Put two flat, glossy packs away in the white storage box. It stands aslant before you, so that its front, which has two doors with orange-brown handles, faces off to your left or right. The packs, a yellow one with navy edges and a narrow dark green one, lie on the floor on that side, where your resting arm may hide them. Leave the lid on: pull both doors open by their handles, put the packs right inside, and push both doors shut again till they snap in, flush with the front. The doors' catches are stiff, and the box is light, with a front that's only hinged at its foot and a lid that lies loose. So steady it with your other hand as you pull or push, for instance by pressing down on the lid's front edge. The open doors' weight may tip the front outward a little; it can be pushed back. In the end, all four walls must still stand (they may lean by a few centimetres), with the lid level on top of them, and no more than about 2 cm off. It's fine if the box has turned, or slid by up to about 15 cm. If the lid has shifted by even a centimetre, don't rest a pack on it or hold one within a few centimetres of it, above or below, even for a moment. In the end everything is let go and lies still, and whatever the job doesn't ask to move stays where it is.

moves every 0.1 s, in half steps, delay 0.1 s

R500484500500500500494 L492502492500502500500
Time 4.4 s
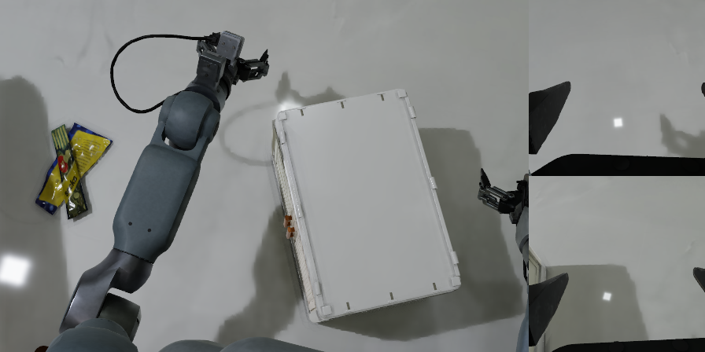C576 R620811333500558581600497502102e596758184 L492810398529557577593501464101e437766254

R500468500500500500494 L485504481500506500500
R502426501500498500477 L463508460502512500500
R500396500498498499480 L448510443501516498500e405482458
R490390501497498497469e542472494 L430516425501520498500e385472446
R473402501498496499480e589432486 L427518415502524500500
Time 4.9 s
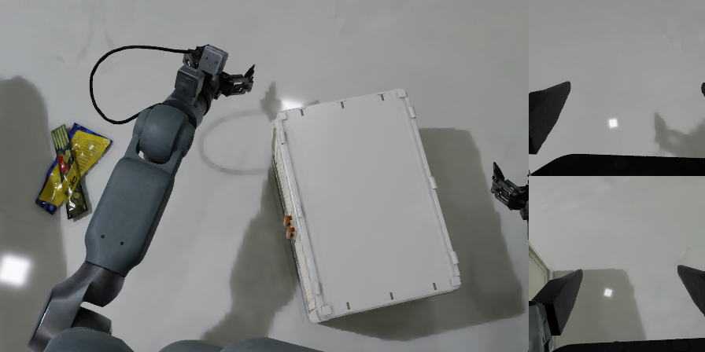C576 R620795332499561579600498503074e603752184 L483811388539556574588500453101e423763247

R434434490493492498478 L425522408500524500500
R399464476488490495487 L425520408502524500500
R364494466485488498485 L444522401501528498500
R360504467485488498490e566432531 L458528391500530498500
R360506469487488497486e554448550 L488528387501530498488
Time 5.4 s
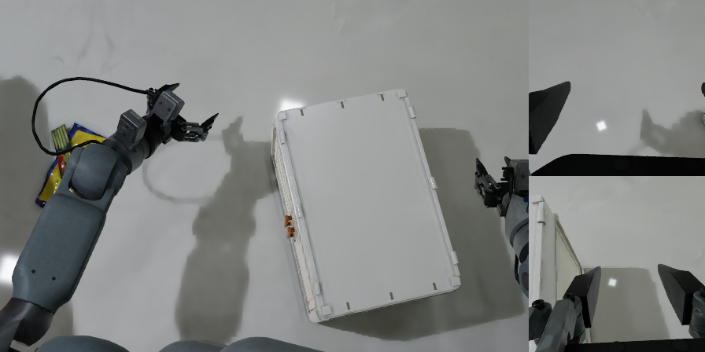C576 R597786327496568573600497507046e623735185 L469816363557553562574499433101e401753233

R361504471487486497490 L511530388501530498488
R358504470487488499486 L538530389501532498482
R361500473487488499491 L546530396500532498488
R359502472487488499486e509502601 L552528396500532498484
R363500473487488499490 L550528397501530498489
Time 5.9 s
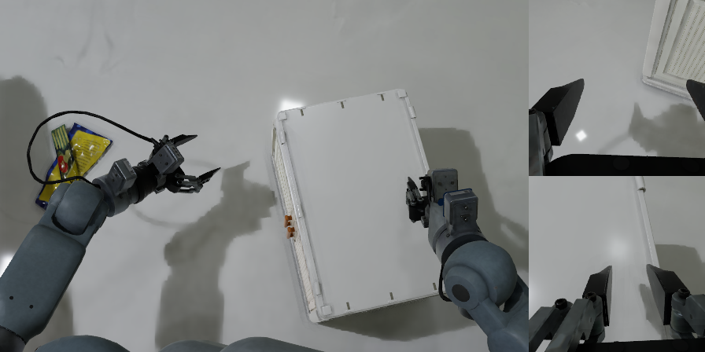C576 R564788319493577564599497515028e628732203 L477822337573551545553499415079e394747225

R359500472487488499486 L554528394501530498484
R361500473489488499491e460540611 L554528394501532498489
R366502474489488499489 L549524401501530496486
R372504475487490499493 L543524409501526498491
R391504478490492501493e440532587 L535522425500522498490
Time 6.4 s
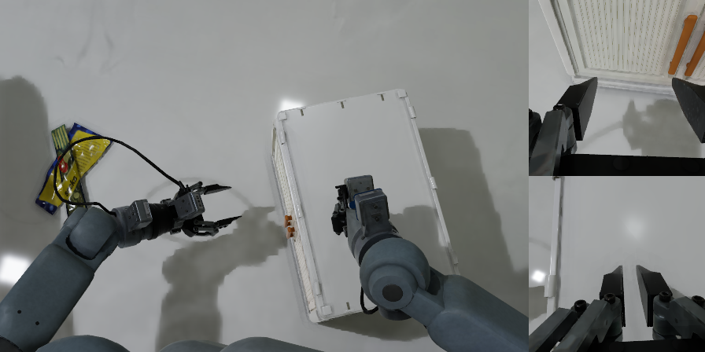C576 R531789312488584553597499523009e620740227 L489828312584548526529500404058e393746223

R414502485492492500500e456510579 L531516436500518498494
R449502492495496497494 L519512462500512500494
R466500496 L514508474500508498500
R487502497e501484529 L507502488
R493502498e510480522 L503502497
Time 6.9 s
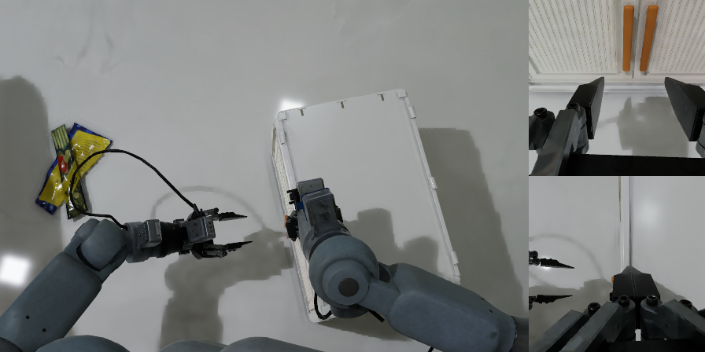C576 R517790309487586549596500526000e611744240 L494830303587546517520499402050e393746223

R503500503
hold
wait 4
R508510500 L512510499500500502494
R518520498 L524518498499498504494
R530532497e538462497 L550534496500498506481
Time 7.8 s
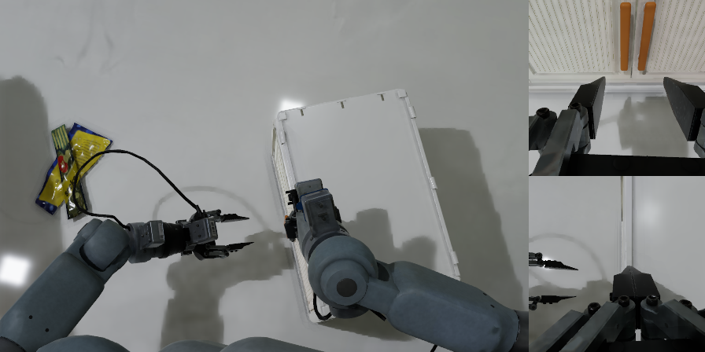C576 R519791310487586550596499527000e613741242 L496833302586548517520500402045e396748223

R532538496e546452501 L569544495500500506484
R527534501500498498500 L573544494497500505478
R514530497 L564542498498498507486
R508526492495500497500e509476518 L550534504499498504491
R507524486493500496500e509470529 L543526506
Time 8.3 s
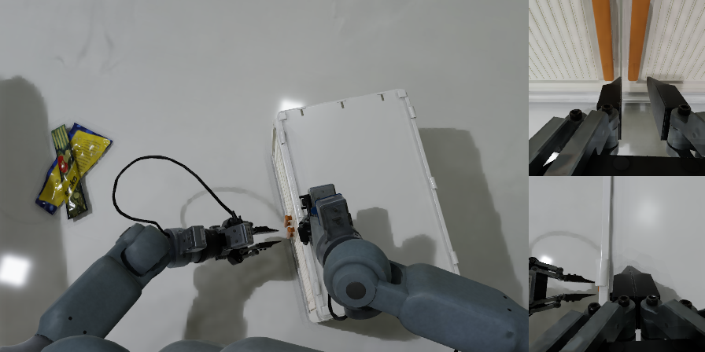C576 R523798309486586549596500526000e619735241 L513843301583553517520500402019e405755225

R511528485493498496500 L525520508
R512532481493500496500 L516512506
R512532481493500496500e505486511 L505506505500500500481
R512530481493500496500e503486512 L501502504500500500481
R512530481493500496500 L500500500500500500489
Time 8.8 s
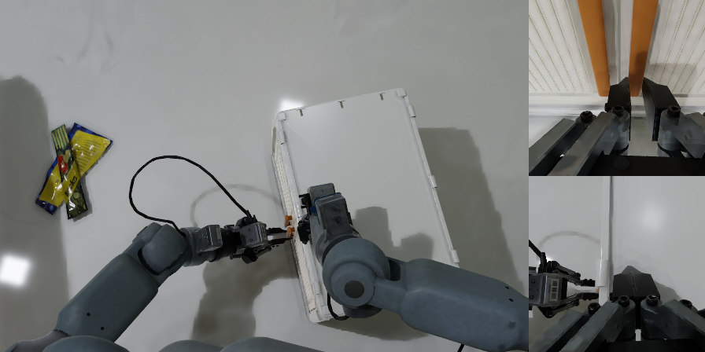C576 R523798309487586549596500527000e620730245 L516846303583553517521500402011e409758227

R511530479493500496500 L500500500500500500490
R511530479491500496500 L500500500500500500490
R511530479491500496500
R511530479493500496500
R511530479493500496500
R511530479493500496500
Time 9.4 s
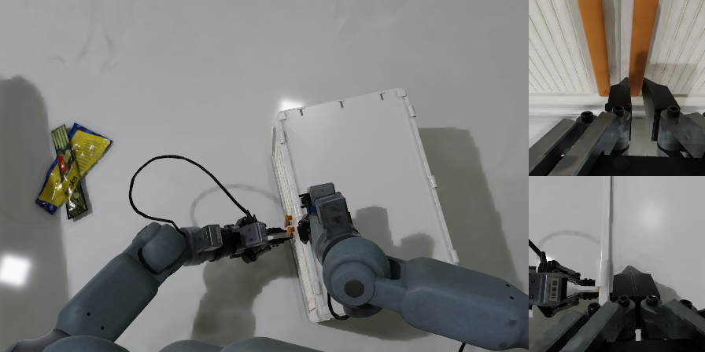C576 R523798309487586549596500527000e620730246 L516846302583553517521500402011e409758226

R511530479493500496500
R511530479493500496500
R511530479493500496500
R511530479493500496500
R511530479493500496500 L491506498500496500490
R511530479493500496500 L484512496500494500490
R511530479493500496500 L475512490500492500490
R511530479493500496500 L466512488499490502490
R511530479493500496500 L456508482497488505490
R511530479493500496500 L451504479498486507490
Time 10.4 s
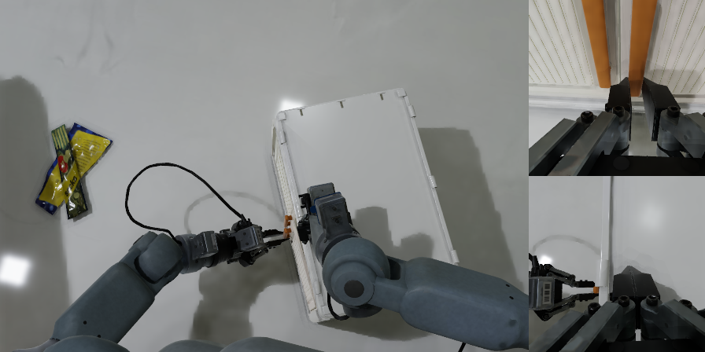C576 R523798309487586549596500527000e620730246 L513846301582552524528500404011e407756221

R511530479493500496500 L440502466493480514490
R511530479493500496500 L431498456491476521490
R511530479493500496500 L428498442488474526490
R511530479493500496500 L434498436486472526490
R511530479493500496500 L445498429486472526490
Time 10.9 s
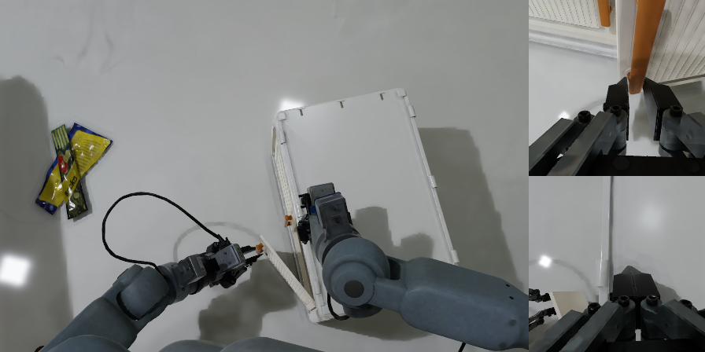C576 R523798309487586549596500527000e620730246 L497846291565568535548500412014e401747205

R511530479493500496500 L452498423486472524490
R511530479493500496500 L464496422487474516490
R511530479493500496500 L473496426490478509490
R511530479491500496500 L484498444495484503490
R511530479491500496500 L493498463498490500490
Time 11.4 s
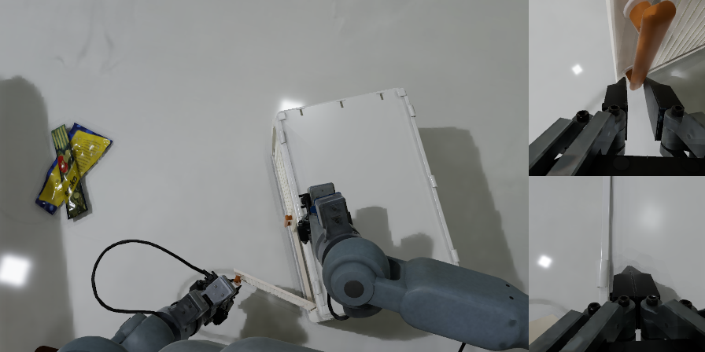C576 R523798309487586549596499527000e620730246 L487846275546578541566500425015e401738189

R509530479493500496500 L499498480498496500514
R509530479493500496500 L501498489498500500514
R509530479493500496500 L503498497500500498512
R511530479491500498500
R511530479491500498500
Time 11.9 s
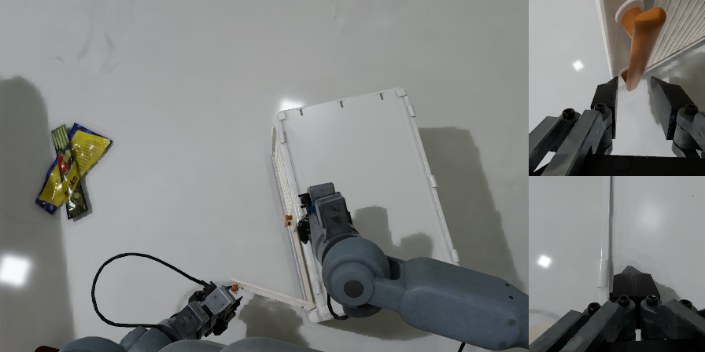C576 R523798309487586549596500527000e620730246 L488846273546578541567500426027e402736186

R511530479493500496500
R511530479493500496500
R511530479493500496500 L489492490500506500500
R511530479493500496500 L481484482502510500500
R509530479493500496500 L463470483503520497500
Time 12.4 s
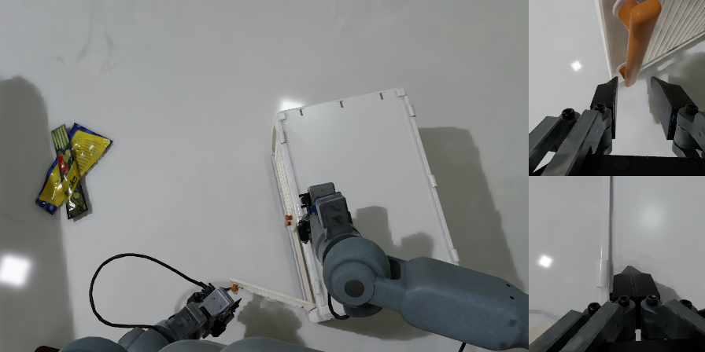C576 R523798309487586549596500527000e620729246 L486844271548578540564500424027e398733188

R509530479493500496500 L452460483503528495500
R511530479493500496500 L443458510503530497500
R511530479493500496500 L449458527503528497500
R511530479493500496500 L471458571508528492500
R509530479491500496500 L491462601509530485500
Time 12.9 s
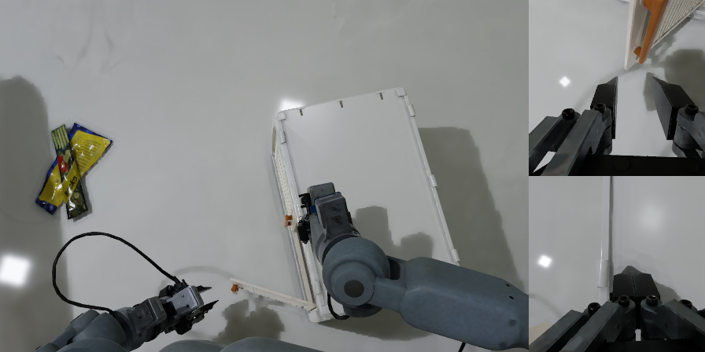C576 R523798309487586549596499527000e620729246 L476834273561574527543498410027e385725200

R509530479491500496500 L521476614513532476500
R511530479493500496500 L544488609516534467500
R511530479493500498500 L567502593511522470510
R511530479493500498500 L577508592508510475510
R511530477491500496500 L580500571505504480510
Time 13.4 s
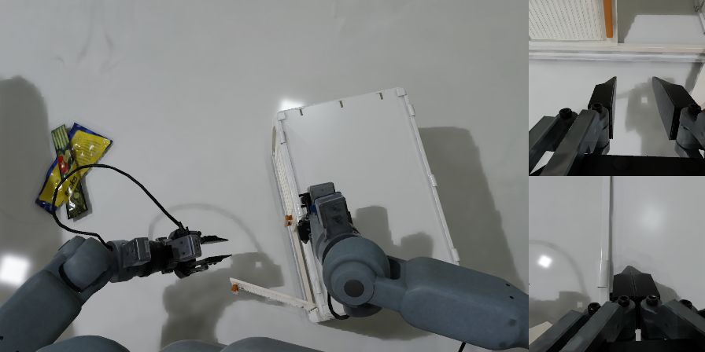C576 R523798310486586549596500527000e620729246 L489830297583553517521499402035e387738219

R511530477491500496500 L565502560505500486505
R509530477493500496500 L543500539502500491500
R509530477493500496500 L527502524500500494500
R509530477493500496500 L509502512
R509530477491500496500 L505500503
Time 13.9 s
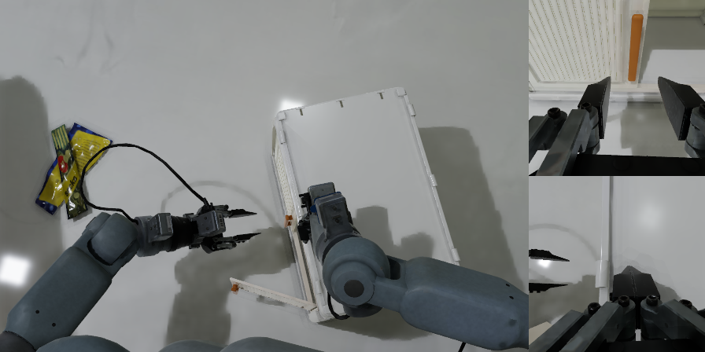C576 R523798310487586549596499527000e620729246 L499830306587547518521499402039e396748225

R509530477491500498500
R509530477491500498500
R509530477491500496500
R511530477493500496500
R509530477493500496500
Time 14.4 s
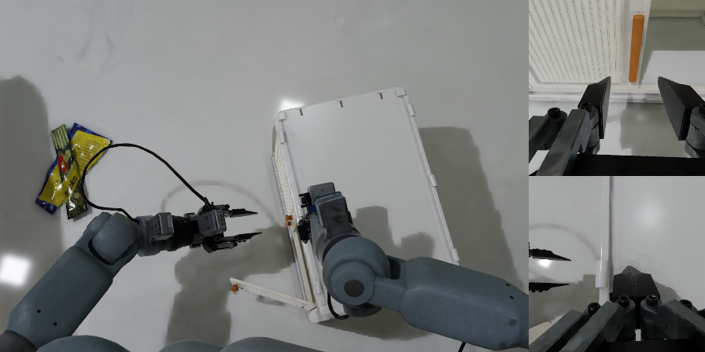C576 R523798310487586549596499527000e620729246 L499830306587547518521499402039e396749225

R509530477493500496500
R509530477491500498500
R509530477491500498500
R511530477491500496500
R511530477493500496500
R509530477493500496500
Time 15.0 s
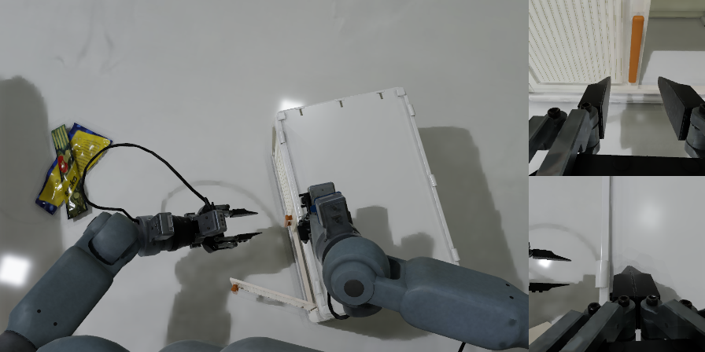C576 R523798310487586549596499527000e620729246 L499830306587547518521499402039e397750226

R509530477493500496500 L509510502500500502500
R509530477491500496500 L517520502
R509530477491500498500 L534542504500500506486
R509530477491500498500 L544558503497500511486
R511530477491500496500 L549552504496500509483
R511530477493500496500 L541546506500500506490
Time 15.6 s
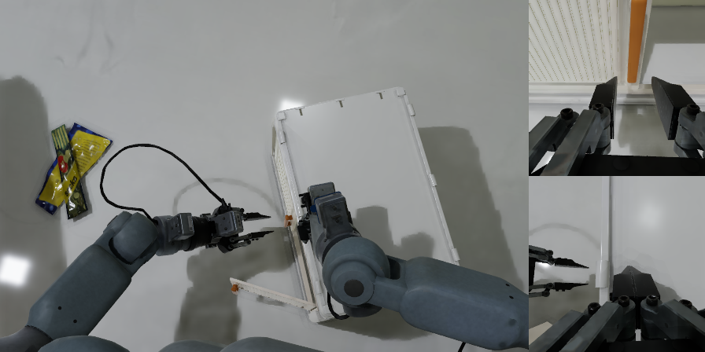C576 R523798310487586549596500527000e620730246 L508839307584551517520500402025e403754228

R509530477493500496500 L533536508499498504494
R509530477493500496500 L531528507
R509530477491500498500 L522518505
R509530477491500498500 L513514503
R511530477491500496500 L502510501500500500480
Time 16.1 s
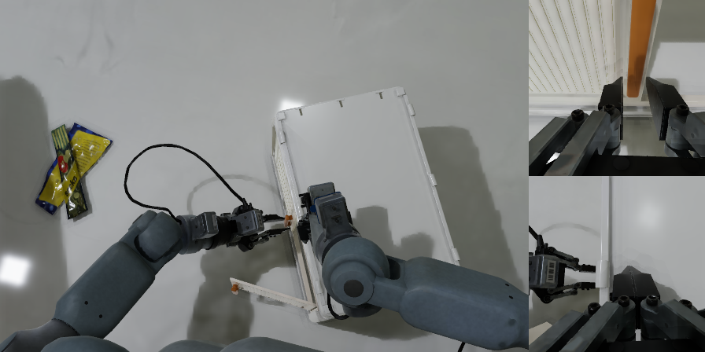C576 R523798310487586549596500527000e620730246 L515845308583553518521500402019e409759231

R511530477493500496500 L500506500500500500480
R509530477493500496500 L498504500500500500488
R509530477493500496500 L498504499498500500489
R509530477491500496500 L498504499499500502489
R509530477491500498500 L498504499
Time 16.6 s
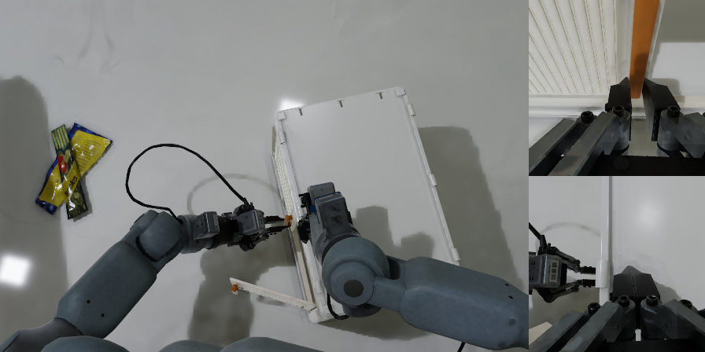C576 R523798310487586549596499527000e620730246 L515845309583552518521500402011e410759231

R509530477491500498500 L489510497500504500490
R509530477491500496500 L481516497500508500490
R511530477493500496500 L468516496499512502490
R511530477493500496500 L458516496499514504490
R511530477493500496500 L442508498498518507490
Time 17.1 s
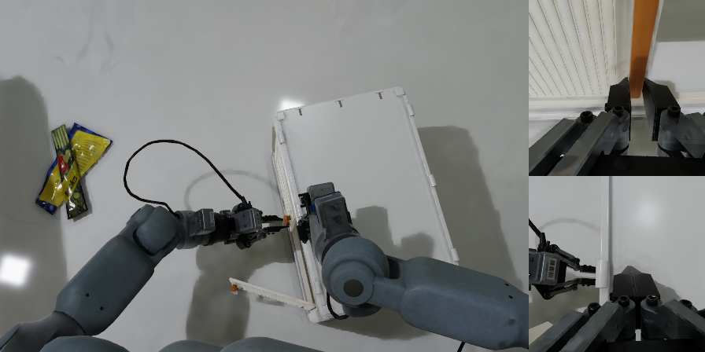C576 R523798310487586549596500527000e620730246 L513845308586551511513500401011e408758236

R513530478493500496500 L432502501499520511490
R511530479493500496500 L420502510500528516490
R511530477493500496500 L412502518501536520490
R511530477491500496500 L407502532502540522490
R511530477491500496500 L411502541504538524490
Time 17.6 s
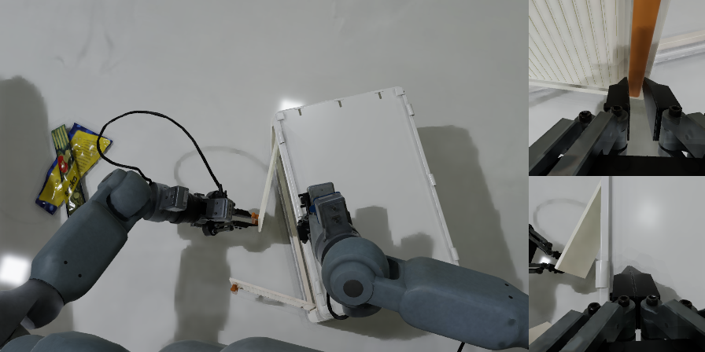C576 R523798310487586549596499527000e620730246 L494845310578562488485500401013e404753249

R511530477493500496500 L417504554506538523490
R511530477493500496500 L419502562508538523490
R511530477493500496500 L426502576510536522490
R511530477491500496500 L434502583509536520490
R513530478491500496500 L449500585508534515490e557468611
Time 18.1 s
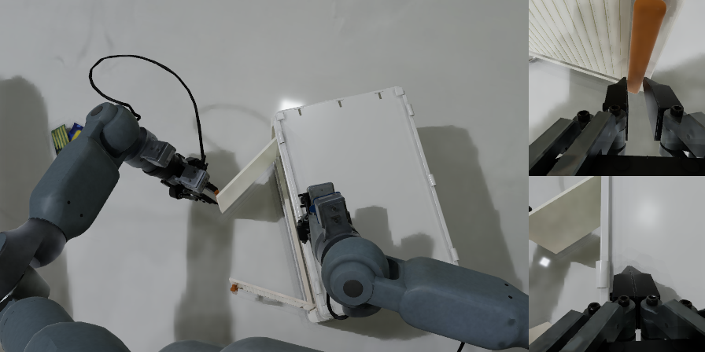C576 R523798310487586549596500527000e620730246 L476845324557576468450500413014e409747271

R513530478493500496500 L460500586506532509490e571460616
R513530478493500496500 L474500568503522505490
R513532478493500496500 L487498549500510502490
R513532476491500496500 L496498526
R513530478491500496500 L499498513
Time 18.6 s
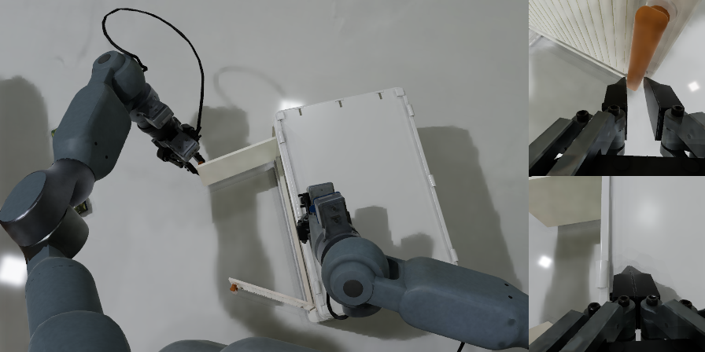C576 R523798310487586549596500527000e620730246 L469846336547579460435499424015e422742289

R513530478493500496500 L503498505
R513530478493500496500 L503498505
R513530478493500496500 L503498505
R513530476491500496500 L503498505
R513530476491500496500 L503498503
R513530478493500496500 L503498503
R513530478493500496500 L503498503
R513530476493500496500 L503498503
R513530476493500496500
R513530478491500496500
R513530476491500496500 L502500501500500500514
R513530476491500496500 L502500501500500500513
R513530476493500496500 L502500500500500500511
R513530476493500496500 L499502494
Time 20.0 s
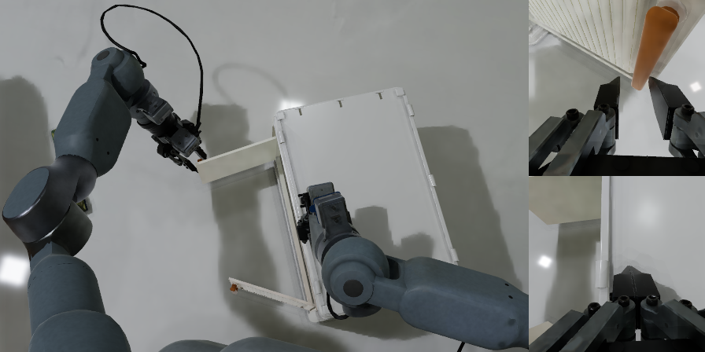C576 R523798310487586549596500527000e620730246 L470845338548579461436500423026e423742290

R513530476491500496500 L497502495
R513530476491500496500 L497502495
R513530476491500496500 L497502497
R510526481493500498500 L487494505500496500500
R509520485 L475484517500492500500
R509520485 L455470518500482502500
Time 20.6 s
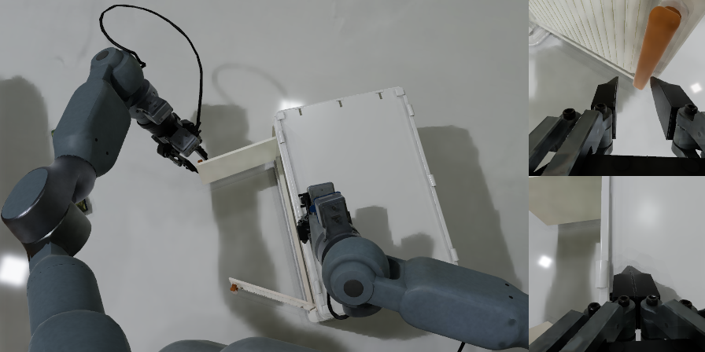C576 R523798310487586549596500527000e620729247 L468844338549578462438500421027e418740288

R509520485e504476517 L444460516500474502500e417468475
R509522485e505472521 L443456488500474500500e389460452
R509522485 L448462455500480502500
R508522483 L463472435502478500500
R508520483 L473478435503472495500
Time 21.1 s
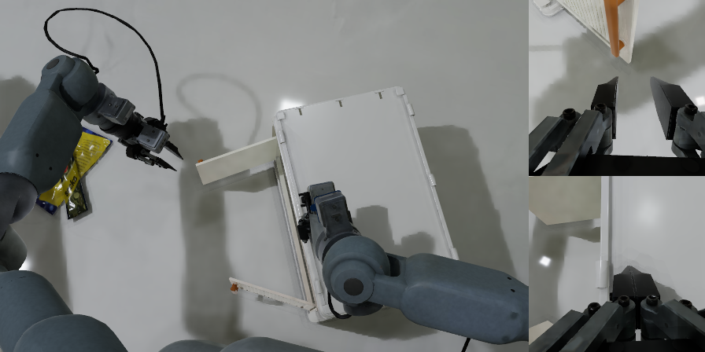C576 R523798310487586549596500527000e621725250 L455834336557579476460501408027e398732277

R508520483e503484512 L466494455504462493512
R508522483e501482514 L457506476504454493511
R508522483 L448514490504448493516
R506520484 L445518495506448492510
R506520484 L443520496506448492515
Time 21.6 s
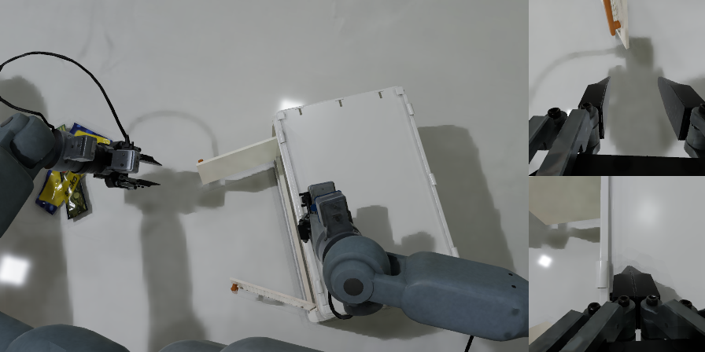C576 R523798310487586549596500527000e621723252 L445834333567574508502508400044e380723258

R506522484 L443520494504446493510
R506522484e500490508 L443518494504446493515
R506522484e501488510 L445520493504446493510
R506520484 L447520495506448492514
R506520484 L447518495506448492510
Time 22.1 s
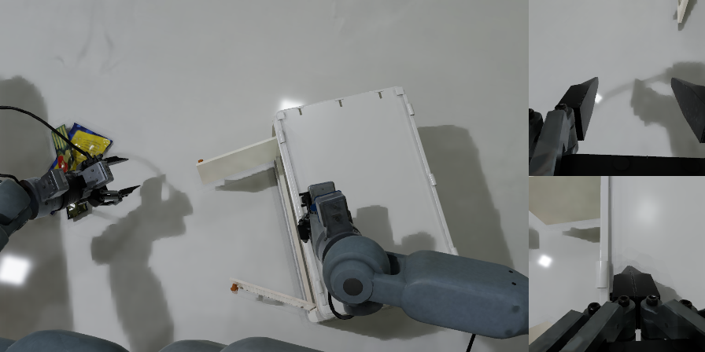C576 R523798310487586549596500527000e621721253 L430838335559567545551512415063e374717246

R506522484 L448518497506446492508
R506522484 L450518496506446490500
R506522484 L451520496506446490500
R506520484 L449518501508446490500
R506520484e500492506 L451518502508446490500
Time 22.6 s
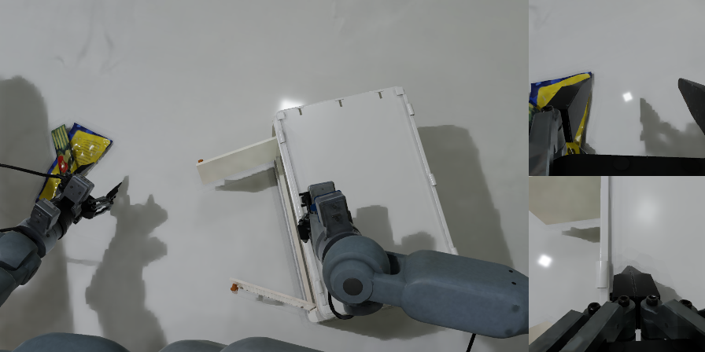C576 R523798310487586549596500527000e621721253 L416842336534560573586511451071e375721236

R506522484e500492506 L449518503508446490500
R506522484 L450516504508446490500
R506520484 L447516503508446492500
R506520484 L446516505508446492500
R506522484 L448516505508446492500
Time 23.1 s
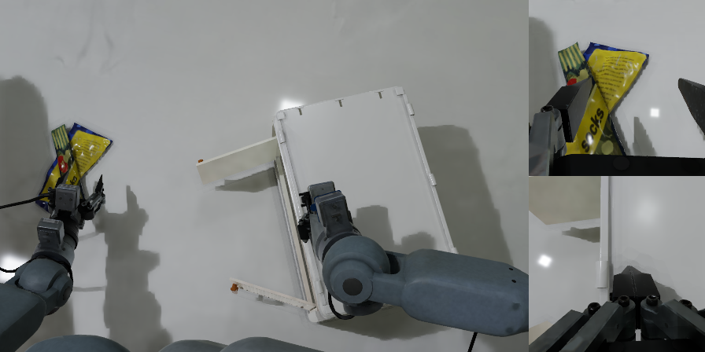C576 R523798310487586549596500527000e621720254 L400847337495552585600505503071e382733227

R506522484 L455512509506454492500
R506522484 L463508509506464492500
R506520484 L473504509505476497500
R506520484 L483504504504484499500
R506522484 L493500504502492500500
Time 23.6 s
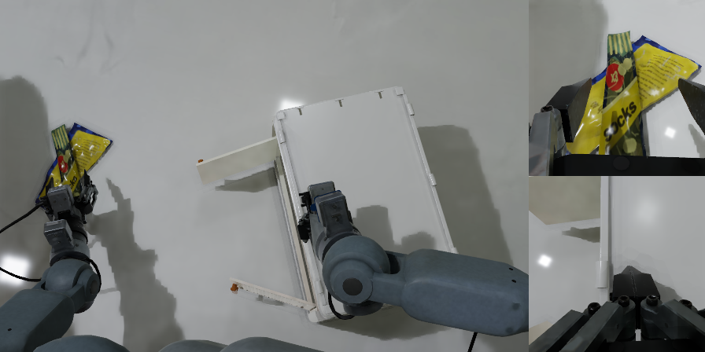C576 R523798310487586549596500527000e621720254 L394849338476550583596500528071e388741223

R506522484 L497498503
R506520484e499494504
R506520484e499494504
R506522484
R506522484
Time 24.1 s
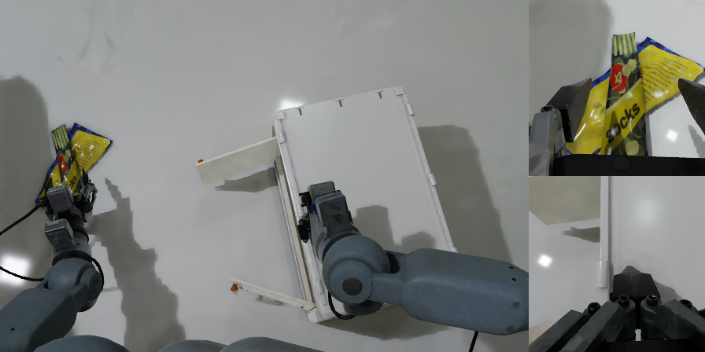C576 R523798310487586548596500527000e621719255 L393849338476550583596500528071e390742224

R506520484
R506520484
R506522484 L494512508
R506522484 L487524516
R506520484 L484540518498502500500
R506520484 L482550519
R506522484 L485550512
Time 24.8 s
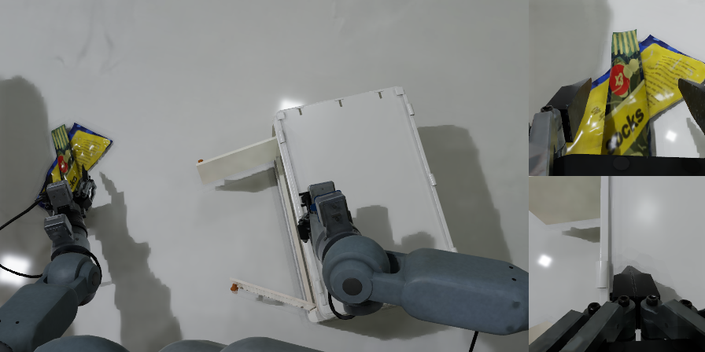C576 R523798310487586548596500527000e621719255 L391855343477550583596499527071e393746226

R506522484 L490544502
R506520484 L496532499
R506520484 L498522499e522518498
R506522484 L500510500500502500460e515512494
R506522484 L497506497500500500460
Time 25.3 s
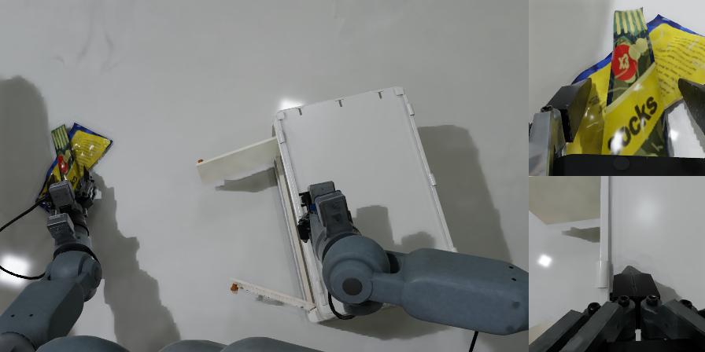C576 R523798310487586548596500527000e621719255 L391862343477550583596499527062e398751228

R506520484 L497502497500500500460
R506520484 L501504496500500500460
R506522484 L501504496500500500460
R506522484 L501504496500502500460
R506520484 L501504496500502500460
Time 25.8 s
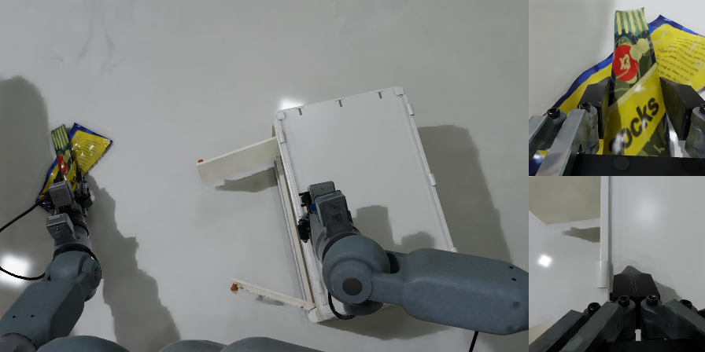C576 R523798310487586548596500527000e621719255 L390862343477549584596499527040e398751228

R506520484 L501486496
R506522484 L501470496
R506522484 L500442502
R506520484 L502422508
R506520484 L504434507
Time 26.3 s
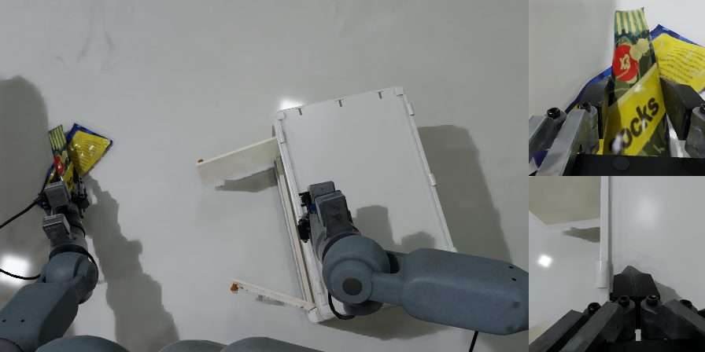C576 R523798310487586548596500527000e621719255 L389854342476550583596500527040e394747225

R506522484 L508456506
R506522484 L505480503
R506520484 L501490504
R506520484 L499496502
R506522484 L497496503
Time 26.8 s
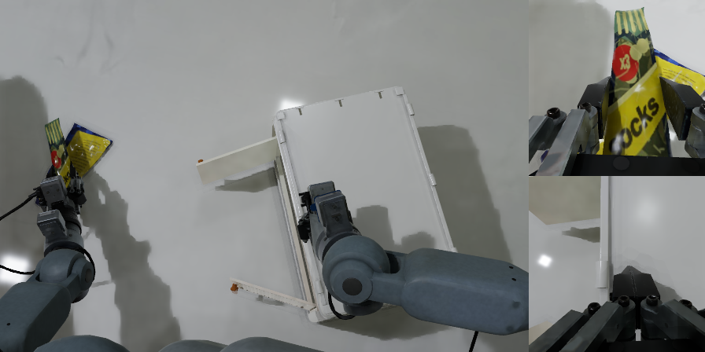C576 R523798310487586548596500527000e621719255 L390849343477550584596500527040e389742224

R506522484 L497496503
R506520484 L499496502
R506520484
R506522484
R506522484
R506520484
R506520484 L510500491500508500490
R506522484 L518500481500514500490
R506522484 L539504457500534500490
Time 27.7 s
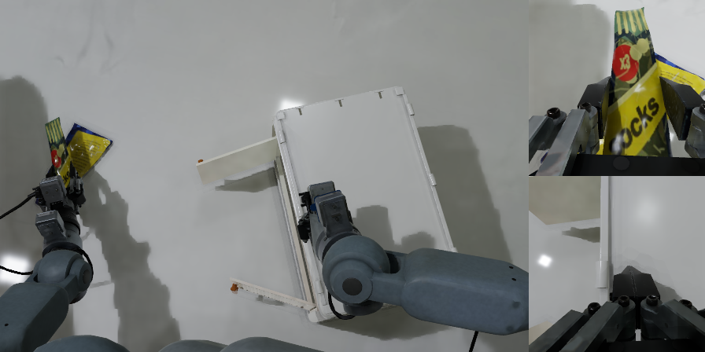C576 R523798310487586548596500527000e621719255 L391848342481549585597499523040e388740223

R506520484 L559506438500548500490
R506520484 L560512421499556502490
R506522484 L563512416498558500490
R506522484 L561510416499558502490e487478483
R506520484 L561510416499558502490e496488483
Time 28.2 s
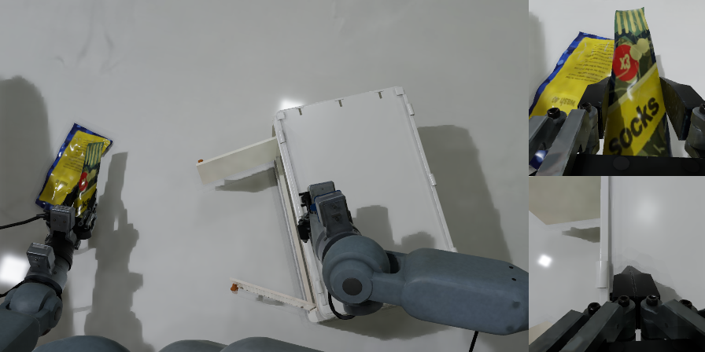C576 R523798310487586548596500527000e621719255 L412848323529548583595499467040e382732222

R506520484 L563508422500556500490
R506522484 L564508428500558500490
R506522484 L579508437500558502490
R506520484 L591508444502558501490e512520507
R506520484 L616506462502554500490e522532507
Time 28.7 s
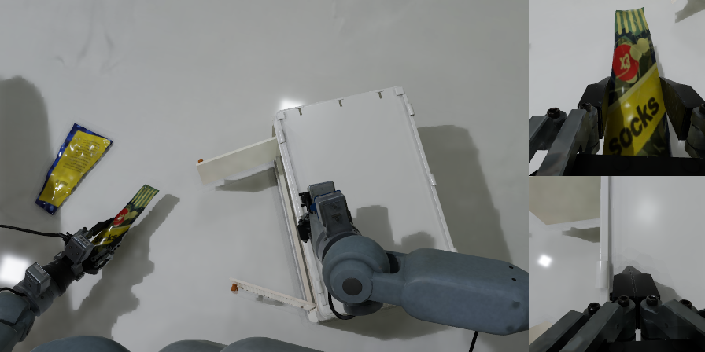C576 R523798310487586548596500527000e621719255 L433850304567548556565499424040e382733224

R506522484 L627504487502548500490
R506522484 L638498517501538498490
R506520484 L642498532501526498490
R506520484 L644498540501520498490e545554522
R506522484 L642498549501516498490e551558524
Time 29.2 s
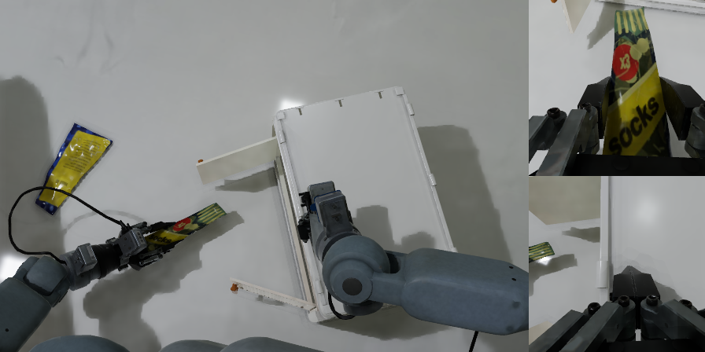C576 R523798310487586548596500527000e621719255 L463851307580548537542499409040e389742230

R506522484 L638494556501512498490
R506520484 L637496554501512498490
R506520484 L631498545501510498490
R506522484 L618498542501508498490
R506522484 L607500541
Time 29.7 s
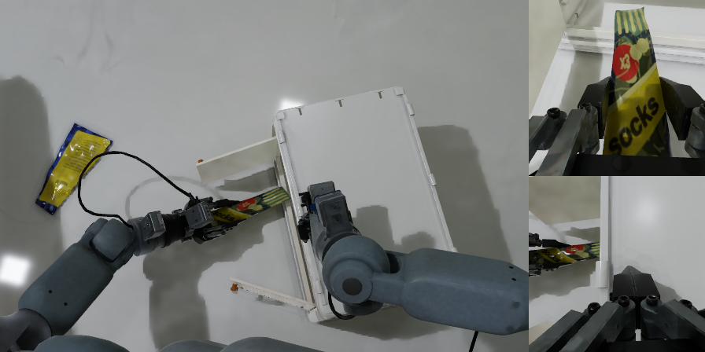C576 R523798310487586548596500527000e621719255 L495851319583547530534500406040e403754238

R506520484 L610500542
R506520484 L613500540
R506522484 L611500538
R506522484 L609500541
R506520484 L609500541
